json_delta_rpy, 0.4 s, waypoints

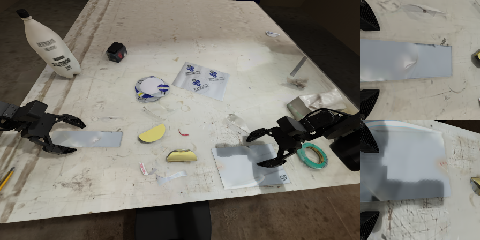R 288 -326 10, -11 50 -86, 99 5 -10, 93. L 377 383 4, -1 -50 -87, -100 3 0, 93. Camera 161 15 520, 50 -8 -86, -6 -100 6

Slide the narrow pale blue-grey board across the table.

{"right": {"position": {"x": -11.8, "y": -7.4, "z": -2.0}, "rotation": {"roll": 0.0, "pitch": 0.1, "yaw": -0.1}}, "left": {"position": {"x": -1.2, "y": -2.0, "z": 5.2}, "rotation": {"roll": 0.0, "pitch": 0.0, "yaw": -0.1}, "grip": 0.55}}
